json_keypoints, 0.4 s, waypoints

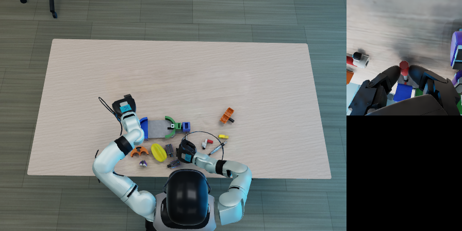R 261 -22 19, 59 -16 -79, -4 97 -23, 13, tips -10 73 124, -9 93 122, -47 42 56. L 351 232 256, -1 0 -100, 98 19 -1, 94, tips 19 25 124, 20 136 130, 46 40 54. Camera 59 57 1200, 30 0 -95, 3 -100 1
{"right": {"points": [190.6, -3.5, 114.6, 261.7, -38.2, 22.9, 260.3, -6.5, 15.6], "thumb": [-9.8, 72.9, 124.0], "index": [-9.0, 92.8, 122.3], "middle": [-46.9, 42.3, 55.6]}, "left": {"points": [352.7, 231.6, 376.4, 407.2, 242.8, 255.8, 295.2, 221.5, 257.1], "thumb": [18.7, 24.8, 124.2], "index": [20.5, 135.6, 130.1], "middle": [45.8, 39.6, 54.1]}}

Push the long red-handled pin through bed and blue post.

{"right": {"points": [200.1, -3.2, 115.2, 270.7, -32.1, 22.0, 269.9, -12.6, 17.5], "index": [-9.0, 93.0, 122.3]}, "left": {"points": [352.7, 231.4, 376.5, 407.2, 242.7, 255.9, 295.2, 221.3, 257.1]}}
